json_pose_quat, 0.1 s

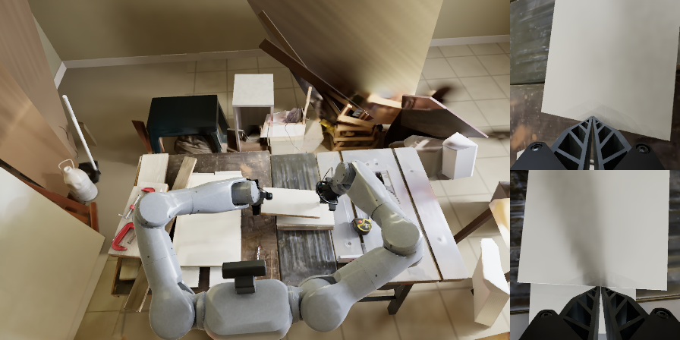R 442 -320 106, 11 27 -96, 99 -8 9, 0. L 472 -68 111, 38 -30 -87, -91 4 -41, 0. Camera -184 -30 1271, 57 -2 -82, -6 -100 -2
{"right": {"position": [0.442, -0.320, 0.106], "rotation": [0.063, -0.723, -0.674, -0.135], "gripper": 0.000}, "left": {"position": [0.472, -0.068, 0.111], "rotation": [0.042, -0.649, 0.719, -0.247], "gripper": 0.000}}

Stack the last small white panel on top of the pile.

{"right": {"position": [0.433, -0.346, 0.113], "rotation": [0.072, -0.713, -0.683, -0.145]}, "left": {"position": [0.447, -0.117, 0.116], "rotation": [0.033, -0.645, 0.719, -0.257]}}
